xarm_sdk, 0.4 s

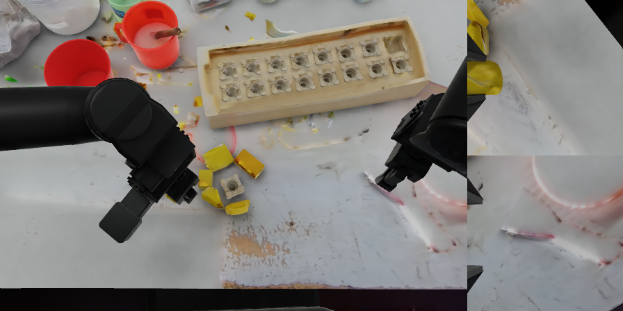R 330 -291 134, -1 -1 -100, -83 55 0, 65. L 296 105 101, 0 1 -100, 61 79 1, 35. Camera 155 -5 857, 26 1 -97, 0 -100 -1
right.set_servo_cartesian([330.4, -291.4, 133.8, 179.9, -0.5, -123.5])
right.set_gripper_position(516)
left.set_servo_cartesian([295.9, 105.1, 101.0, 179.4, -0.6, 142.3])
left.set_gripper_position(282)

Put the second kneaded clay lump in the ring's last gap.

right.set_gripper_position(518)
left.set_servo_cartesian([298.9, 44.5, 110.3, 180.0, -0.3, 153.2])
left.set_gripper_position(235)
